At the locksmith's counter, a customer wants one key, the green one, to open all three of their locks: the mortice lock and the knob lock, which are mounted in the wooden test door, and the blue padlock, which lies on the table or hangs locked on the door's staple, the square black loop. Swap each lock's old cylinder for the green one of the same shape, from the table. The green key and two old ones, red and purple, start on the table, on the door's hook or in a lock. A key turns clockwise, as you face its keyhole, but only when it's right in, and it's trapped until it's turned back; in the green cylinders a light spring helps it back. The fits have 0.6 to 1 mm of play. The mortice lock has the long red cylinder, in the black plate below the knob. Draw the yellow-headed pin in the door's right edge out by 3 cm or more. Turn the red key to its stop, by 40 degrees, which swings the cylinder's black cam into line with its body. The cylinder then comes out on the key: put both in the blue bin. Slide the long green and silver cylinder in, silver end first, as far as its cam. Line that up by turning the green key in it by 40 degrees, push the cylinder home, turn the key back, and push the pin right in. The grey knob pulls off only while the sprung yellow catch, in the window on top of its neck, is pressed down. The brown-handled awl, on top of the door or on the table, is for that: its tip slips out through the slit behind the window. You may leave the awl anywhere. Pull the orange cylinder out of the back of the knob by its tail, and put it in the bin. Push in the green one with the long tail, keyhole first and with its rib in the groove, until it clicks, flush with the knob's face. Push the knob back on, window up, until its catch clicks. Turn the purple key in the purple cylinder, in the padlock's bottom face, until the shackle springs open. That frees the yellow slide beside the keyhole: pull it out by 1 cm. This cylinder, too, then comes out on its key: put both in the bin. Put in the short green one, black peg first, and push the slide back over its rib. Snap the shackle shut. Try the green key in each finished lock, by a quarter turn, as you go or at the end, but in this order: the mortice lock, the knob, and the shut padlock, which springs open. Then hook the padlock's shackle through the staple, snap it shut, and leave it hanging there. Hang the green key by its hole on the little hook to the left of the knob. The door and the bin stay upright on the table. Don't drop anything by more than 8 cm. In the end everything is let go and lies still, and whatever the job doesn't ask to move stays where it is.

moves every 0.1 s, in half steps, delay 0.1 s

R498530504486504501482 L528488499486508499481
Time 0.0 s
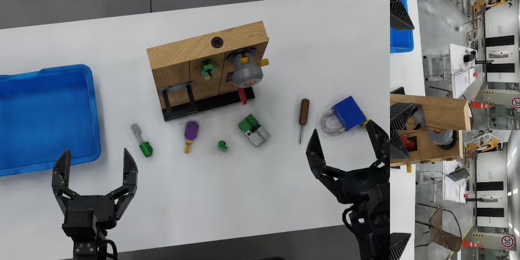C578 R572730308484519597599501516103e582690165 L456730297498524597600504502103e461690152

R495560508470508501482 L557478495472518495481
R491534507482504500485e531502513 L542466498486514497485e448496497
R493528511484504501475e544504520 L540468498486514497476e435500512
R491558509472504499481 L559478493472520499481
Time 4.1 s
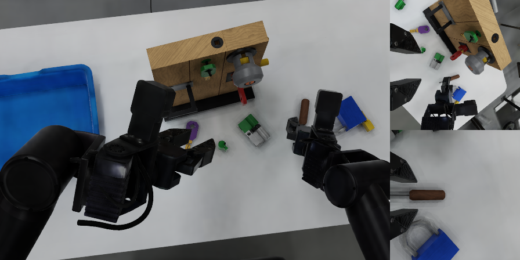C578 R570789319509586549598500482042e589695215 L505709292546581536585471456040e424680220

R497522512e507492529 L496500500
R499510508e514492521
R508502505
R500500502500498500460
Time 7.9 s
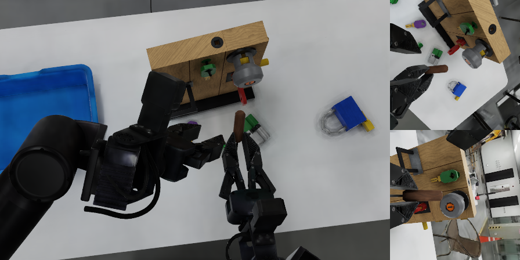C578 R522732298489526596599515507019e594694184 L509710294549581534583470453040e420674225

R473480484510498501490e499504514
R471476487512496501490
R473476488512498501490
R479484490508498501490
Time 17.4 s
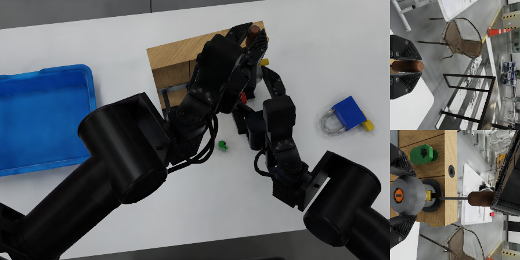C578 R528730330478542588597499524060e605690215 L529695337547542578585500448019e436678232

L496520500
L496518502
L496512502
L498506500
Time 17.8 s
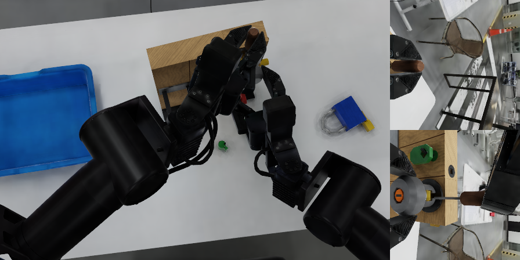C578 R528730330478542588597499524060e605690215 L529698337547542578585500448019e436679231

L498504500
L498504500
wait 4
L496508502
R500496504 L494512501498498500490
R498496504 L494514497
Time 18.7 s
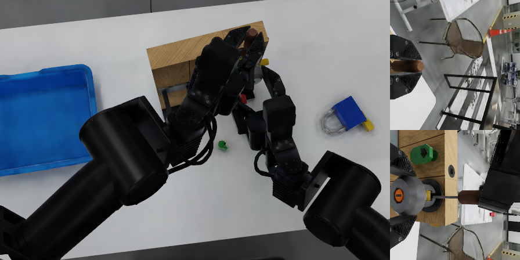C578 R528730330478542588597499524060e605690215 L528699337547542578586500449019e436679231

R498496504 L498510498
R500496504 L498510500
R500496504 L500510500
R498496504 L500514500
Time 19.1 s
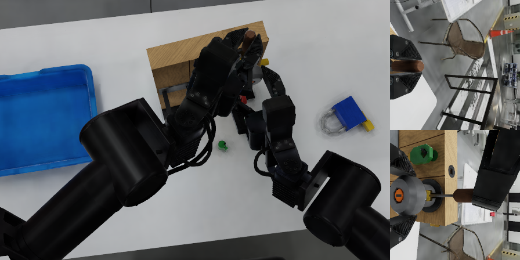C578 R528730330478542588597499524060e605690215 L528701337546542578586500449019e436679230

R498496504 L500510498
R500496504 L500508498
R500496504 L500506498
R498496504 L500506498
R498496504 L500506498
R500496504 L500506498
R500496504 L500506498
R498496504 L500506498
R498496504 L500506498
R500496504 L500506498
R500496504 L500504498
R498496504 L500504498
R498496504 L500504498
R500498500 L500504498
R500498498 L500504498
R500500496 L500504498
R501500492 L500504498
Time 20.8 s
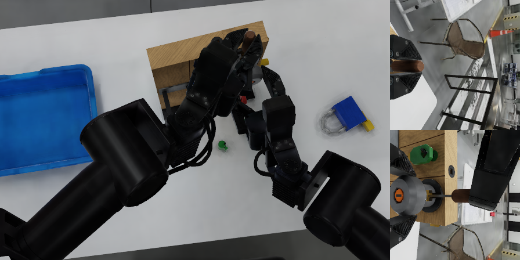C578 R528729330478542588597499524060e605690215 L528701337546542578586500449019e436680230

R503500488 L500504498
R503500486 L500504498
R501500492 L500504498
L500504498
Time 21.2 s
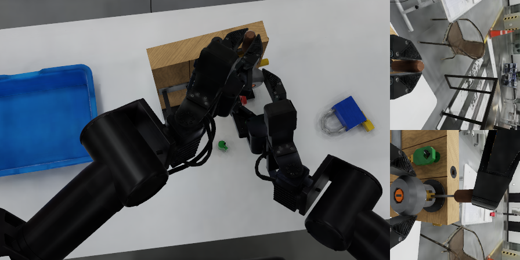C578 R528730328478542588597499524060e606690214 L528701337546542578586500449019e436679230

L500504498
L500504498
L500504498
L500504498
L500504498
L500504498
L500504498
L500504498
L500504498
L500504498
L500504498
R500498498 L500478498
R500498496 L500452498
R503498490 L492438495
R506498482 L482428496
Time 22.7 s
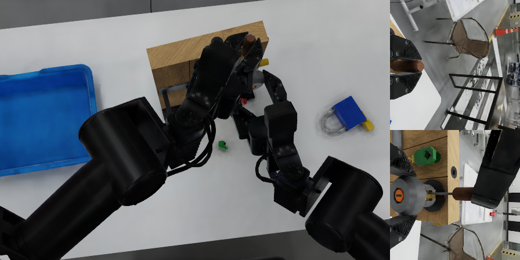C578 R528729328478542588597499524060e606690213 L528700335546545576586499449019e435679231

R507498470 L463448485
R510498461 L450466475
R515502449 L443480469
R515504441 L443482467
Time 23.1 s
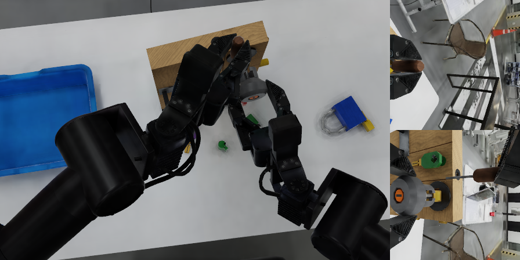C578 R530729321478542588597500524060e610689209 L520694330547544577586499448019e428677227

R516504435 L443482467
R516506433 L443482467
R510506459 L455508468497502512490
R503506486e501500484 L463532468494504524490e484490495
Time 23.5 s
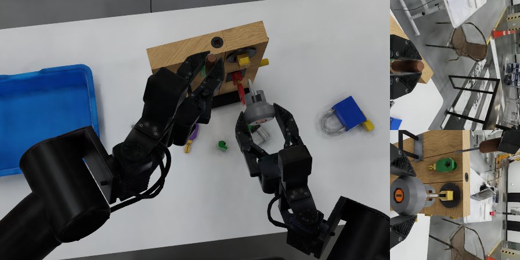C578 R533729310478542588597500524060e615687202 L509695322546546576586500448019e418676219

Re495504491 L479518484498504520490e496496502
L481518484496502518490
L476530478494504524490
L483518484498504520490
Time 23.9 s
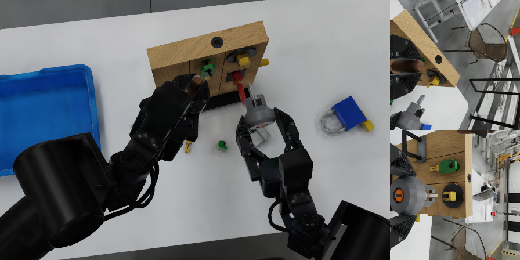C578 R533729309478542588597500525060e615687200 L503705316539559571583511445019e417675219

L481516486498504520490
L478528480496504524490
L483518486498504518490
L485520485496506518490
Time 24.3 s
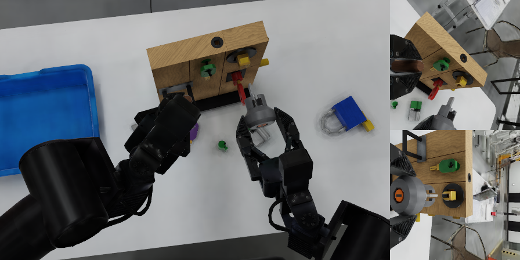C578 R533729309478542588597499524060e615687200 L498714310530569566578522442019e416673221

L476532480494506524490
L483522488496504520490
L485522489494504518490
L482532482492506521490
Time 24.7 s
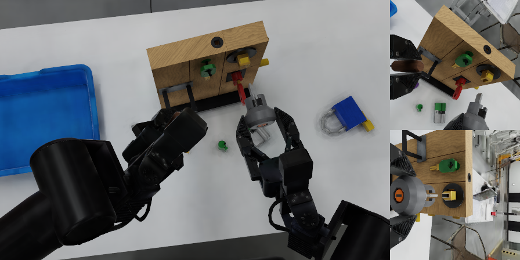C578 R533729309478542588597499524060e615687200 L493723304520577560572530437019e417672223

L485524489494506518490e498478526
L487524487493508515490e495470532
L471530487490508521490
L479522492492506517490
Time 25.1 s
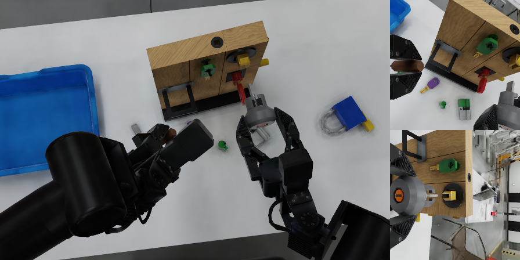C578 R533729309478542588597499524060e615687200 L488732298511585551563534430019e418670227

L487524491493506515490
L481536484490510519490e509474535
L487528489493508515490e503466534
L476522496492508517490
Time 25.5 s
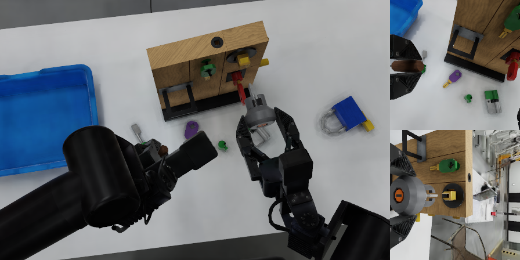C578 R533729309478542588597499524060e615687200 L484742292502591542554534423019e420668231

L475532490488508521490
L487526491491508515490
L491528489491508513490e515474533
L481538484486510517490e518468540
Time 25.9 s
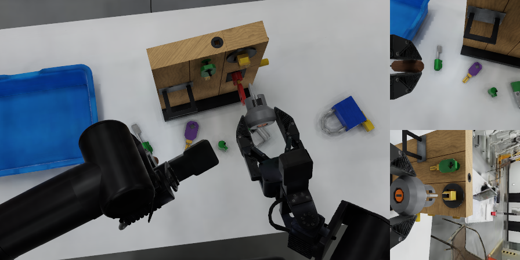C578 R533729309478542588597499524060e615687200 L478750287492594533545533417019e423666236

L480526496491508515490
L484526495491510513490
L483538484485512515490
L487530487487510513490e527470537
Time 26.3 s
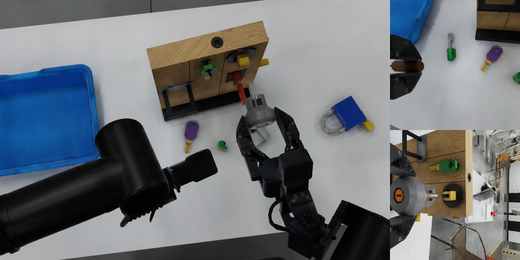C578 R533729309478542588597499524060e615687200 L472759281482596522535527411019e427662242

L489530493487510511490e533466539
L476536494485512515490
L486528495489510511490
L491532491489510511490
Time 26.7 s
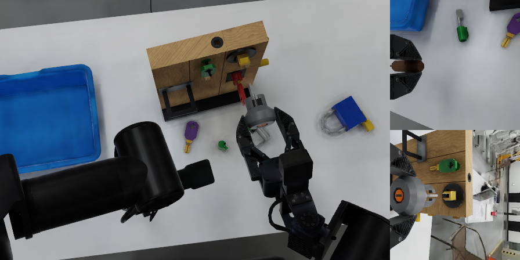C578 R533729309478542588597499524060e615687200 L467768276473596510527518405019e434658248

L485542485483512512490e559482532
L491534489485510511490e554480529
L486532501489510511490
L488540495487510511490
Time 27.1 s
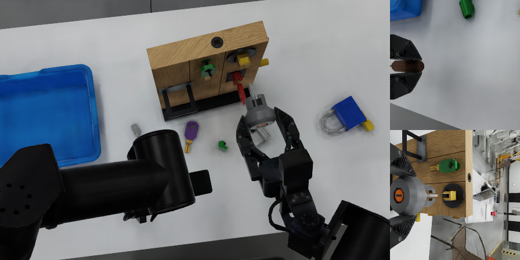C578 R533729309478542588597499524060e615687200 L463776271464593500520508402019e444657252

L489540487487510511490
L501538492494508503490
L508534499498504500490
L508530499498502500490
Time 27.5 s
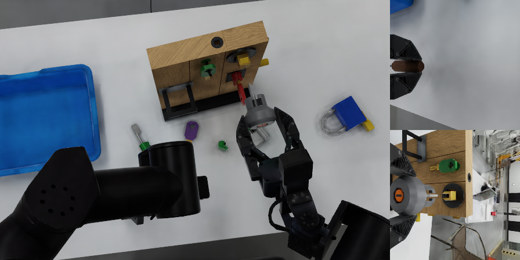C578 R533729309478542588597499524060e615687200 L459784268458591495515501401019e452660252

L510524501498502500490
L510518499
L512514503
L514514503
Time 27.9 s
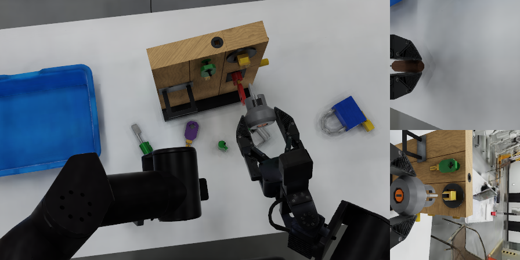C578 R533729309478542588597499524060e615687200 L458789267456590494514500401019e456663251

L514514505e499516488
L514516503e499518488
L514516495
L512508501
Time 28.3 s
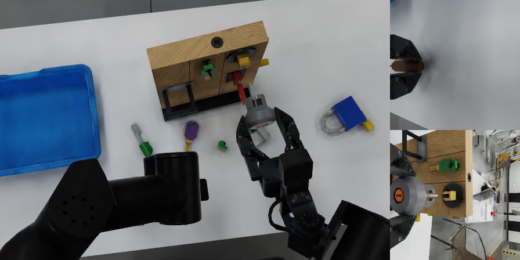C578 R533729309478542588597499524060e615687200 L458792268456590494514500401019e456666249

L514502505
L514500505500502496520
L514500505500502496520
L513500507500502496517
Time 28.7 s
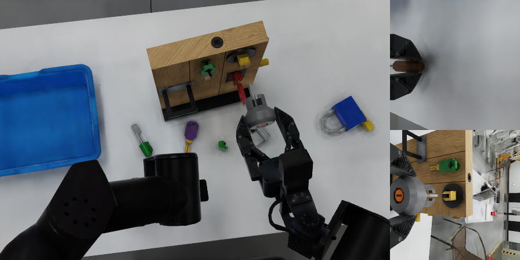C578 R533729309478542588597499524060e615687200 L459792267456590493514500401025e456667248

L509500507500502498507
L506498505
L504500502
hold
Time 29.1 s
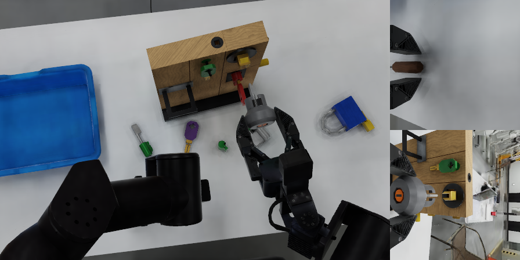C578 R533729309478542588597499524060e615687200 L460793268457590494513500401037e457666249

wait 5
L512472501
L524444502
L527446511
L525448514506492497500
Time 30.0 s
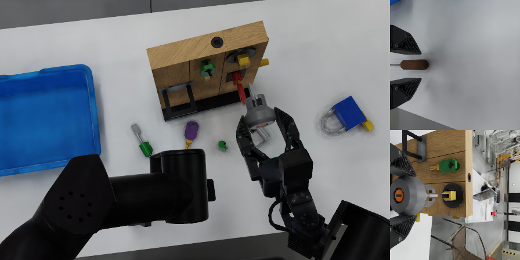C578 R533729309478542588597499524060e615687200 L463786267457590493513499401037e456664250

L525442510511482495500
L531442513513474491500
L529450511515470489500
L528458505515466489496
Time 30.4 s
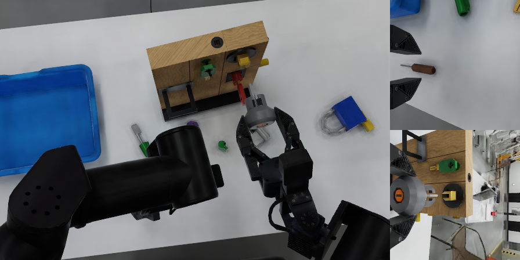C578 R533729309478542588597499524060e615687200 L468774271461592496526507404037e450661251

L528460501513464489500
R488506479501504516490 L523458508513464491495
R478510458501508532490 L519456512513466491500
R473524439497508536490 L519458508511464491500
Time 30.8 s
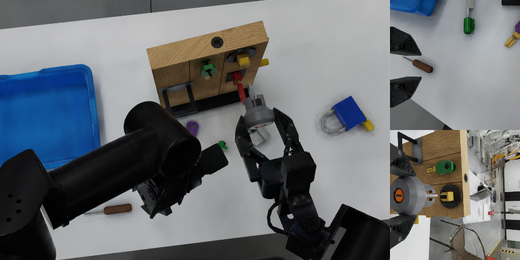C578 R532728307477539589597507523060e614687197 L474765272468595498549515414033e444663249

R474526437497508536490 L519458508511464491500e461468507
R471522441497508536490 L517458512513466493500e457458510
R471524441497508536490 L508450521514470495500
R473522441497508536490 L516452518511468493500
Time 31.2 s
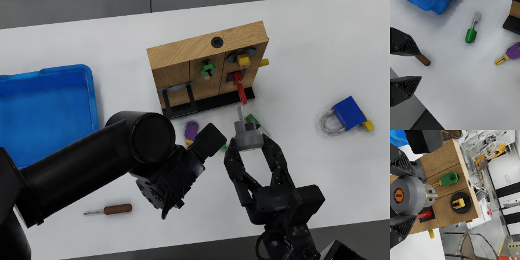C578 R526731296472532591593533517060e608689186 L480756274475597498571517431032e437659248

R473524441497508536490 L523456514511466493500
R471522441497506536490 L529458517511466491500e476470504
R471524441497506536490 L531462515509466491500e477466506
R473522441497506538490 L530460523509468493500
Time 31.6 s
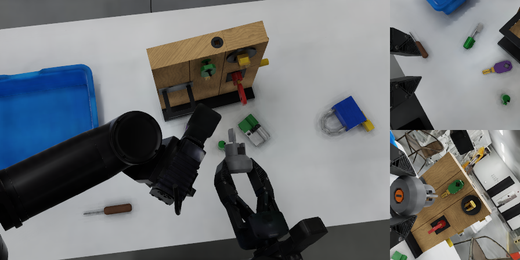C578 R520734286469524592581557513060e600690176 L486748276482598499587516454032e431656248

R471522441495504538490 L534462519507468491500
R471522443495504536490 L539464518507466491500
R471520443497504536490 L539468516507466491500e493476507
R469520441497502538490 L543470512505466488500e495470512
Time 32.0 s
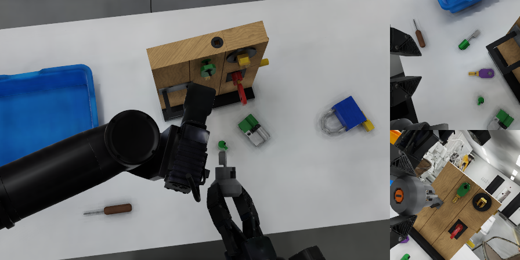C578 R515737275466516593563577509060e591690169 L493741281488599500597511478032e429653248

R469520441496502540490e469502489 L536464521509468493500
R471516447495502536490e474502496 L521478514504482496500
R466512453497500532490 L508492499
R468510477499500534490 Le499468512
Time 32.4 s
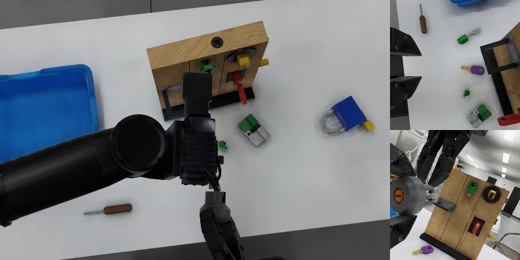C578 R509740264464509593539592507060e585690166 L499736284493600502600507496032e429650249

R466516495495498536490 Le501462514
R466510519497498534490e487518537 L495496506
R471506532499498528490e490520545 L500496504
R469500529502496522490
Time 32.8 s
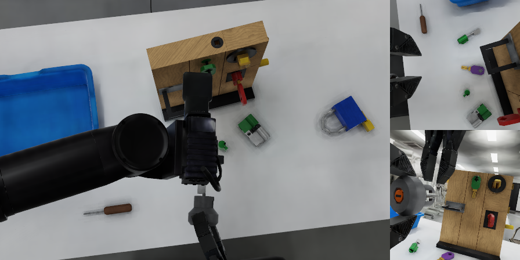C578 R504743264463502593515599503060e580692169 L499735283493600502600507496032e429646251

R478502524500498518490 Le501466512
R486502521499498514490 Le503460514
R490502517499498512490e503510530 L495494506
R491502515499500510490e503510532
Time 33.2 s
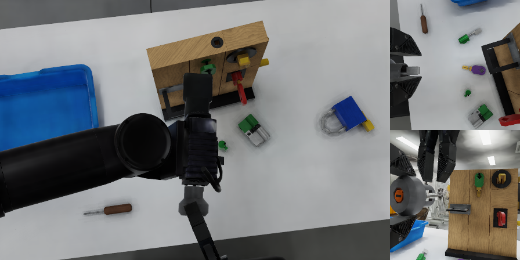C578 R500744268461498592502600503060e578694174 L499736283493600502600507496032e430643252

R485500513501498508490
R487498513501498508490 Le503472508
R489500513499498508490 Le503470508
R495500510499498506490 L498498504
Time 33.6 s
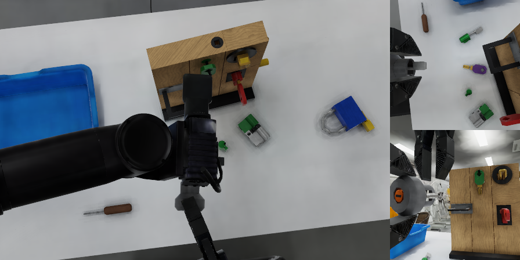C578 R498744270461496592495600502060e577696178 L499736283493600502600507496032e430641253

R497500506e504506520
Re505504516
R496496502
R496498500
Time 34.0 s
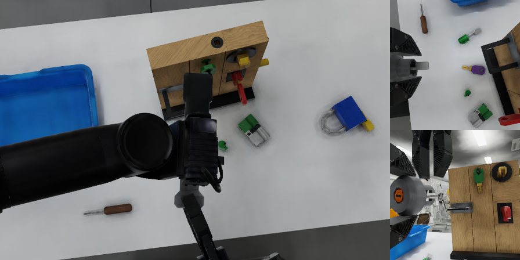C578 R497744271461496592493600502060e578696180 L499736283493600502600507496032e430639254

hold
hold
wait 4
L496528500500498500500
L492558499500496500500
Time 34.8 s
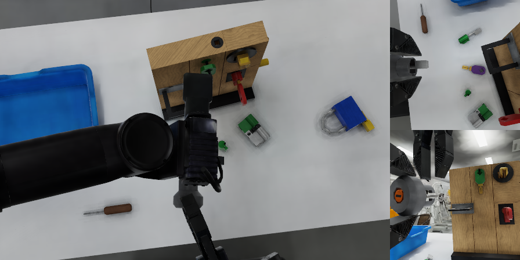C578 R497744271460495592493600502060e578696180 L500736283493600502600507496032e431639254

L488560495
L493546493
L496524498
L498510496
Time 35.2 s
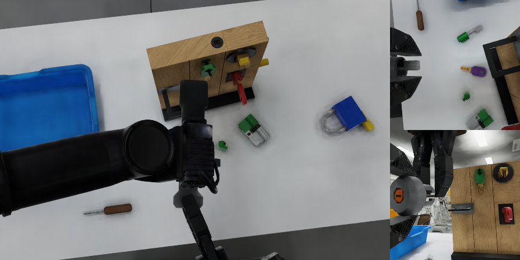C578 R497744271460495592493600502060e578696180 L498745283493600502600507498032e432643253

L500502498498498500468
L498502500498498500468
L498502502500500500478
L500502500500500500484
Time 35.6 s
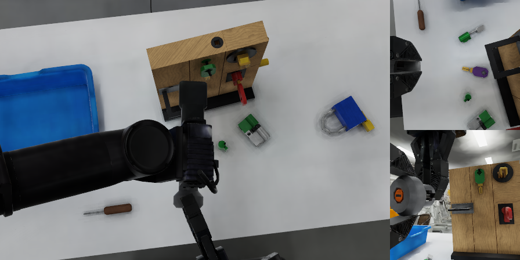C578 R497744271460495592493600502060e578696181 L498746283493600501600507498016e432644253

L500502500500500500484
L498502500500500500484
L499500510
L500500518
L499500538
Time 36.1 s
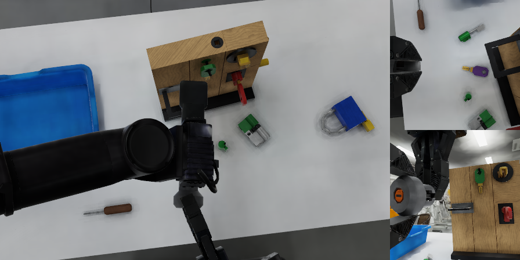C578 R497745271460496592493600502060e578696181 L498746283493600501600507497016e433644254

L499498554
L499496558
L501496552
L501496536
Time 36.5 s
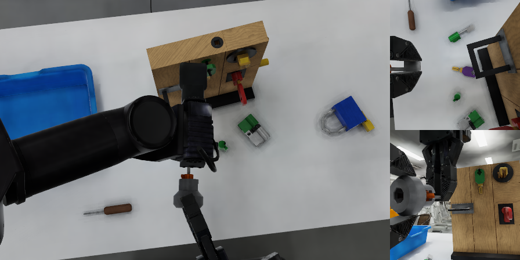C578 R497744271460495592493600502060e578696181 L498747292493600501600507498016e437643256

L503496530
L504496526
L502496524e512510501
L502496520e508512499
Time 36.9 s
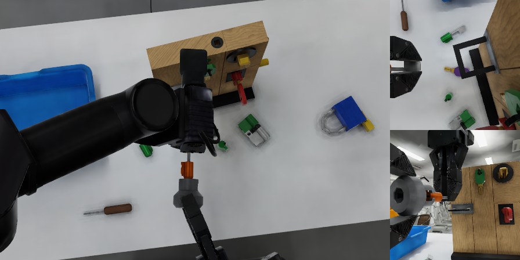C578 R497744271460495592493600502060e578696181 L498746298493600501600507498016e441643257

L503502514
L503500512
L503498514
L503498514
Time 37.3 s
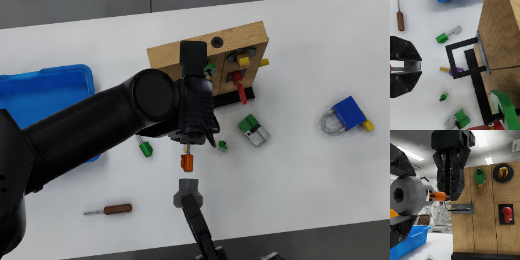C578 R497744271460495592493600502060e578696181 L498746301493600501600507498016e443644257

L503498510
L504498504
hold
hold
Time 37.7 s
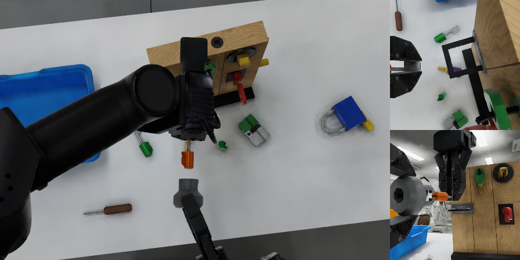C578 R497744271460495592493600502060e578696181 L498746303493600501600507498016e444644257

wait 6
L471508505502512500490
L443516511506524501490
L435516512506518501490
L437514510504520500490
L435518510506526501490
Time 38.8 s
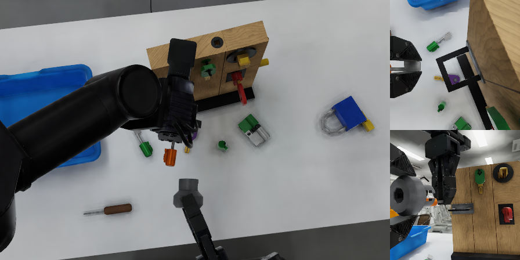C578 R497744271460495592493600502060e578696181 L490749305494600506598506484016e440643256

L441514511506520503490e469502489
L439514509504520502490e469504487
L439520509504524498490
L441518505504518500490
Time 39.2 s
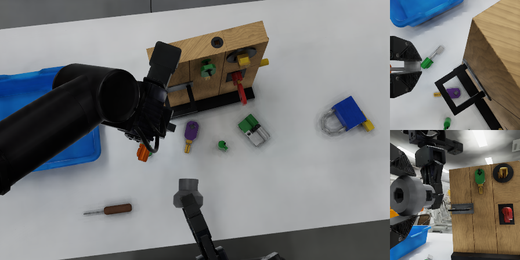C578 R497744271460495592493600502060e578696181 L478752308495599511594508466016e434642255

L441516505504520500490
L437518508506526501490
L439514507506520503490
L441514507506520503490
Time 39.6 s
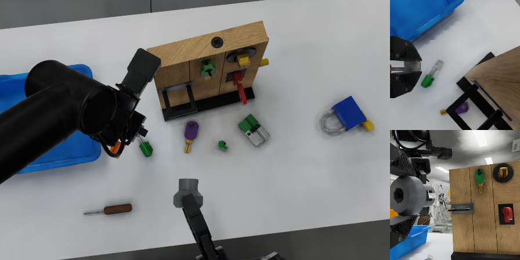C578 R497744271460495592493600502060e578696181 L466756309497599515587510452016e428640252

L437518510506524503490
L441516507506520505490
L441516507506520505490
L437518508506524503490
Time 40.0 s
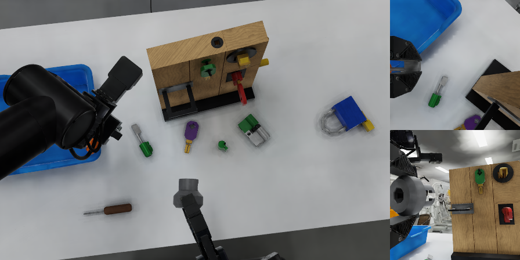C578 R497744271460495592493600502060e578696181 L454759312498598520578514439016e423639249

L439516507506520503490e470506477
L439516505506520505490e470508477
L439522505506524503490
L444522499504518502490
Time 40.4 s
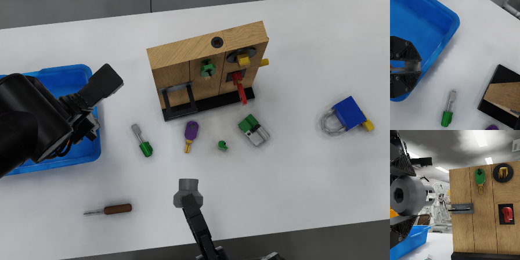C578 R497744271460495592493600502060e578696181 L443762315501597525565519427016e418639246

L440528501504516504490
L437536504506522505490
L448532497504516504490
L461544492502508502490
